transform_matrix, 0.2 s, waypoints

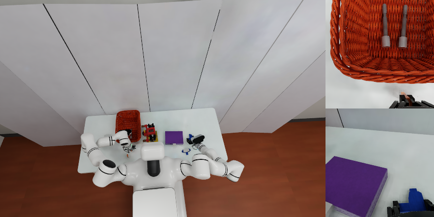R 322 -306 16, 67 23 -71, 33 -94 0, 49. L 254 193 41, 9 1 -100, 7 -100 -1, 6. Camera -178 -34 1420, 50 -3 -87, -7 -100 0
right matrix: 0.667 0.331 0.668 0.322 0.233 -0.944 0.235 -0.306 0.708 -0.001 -0.706 0.016; gripper: 0.049
left matrix: 0.993 0.071 0.094 0.254 0.070 -0.997 0.013 0.193 0.095 -0.006 -0.995 0.041; gripper: 0.006

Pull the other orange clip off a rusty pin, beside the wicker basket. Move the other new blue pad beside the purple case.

right matrix: 0.667 0.331 0.668 0.323 0.233 -0.944 0.235 -0.304 0.708 -0.002 -0.706 0.017; gripper: 0.062
left matrix: 0.993 0.072 0.091 0.252 0.071 -0.997 0.009 0.192 0.091 -0.002 -0.996 0.032; gripper: 0.000
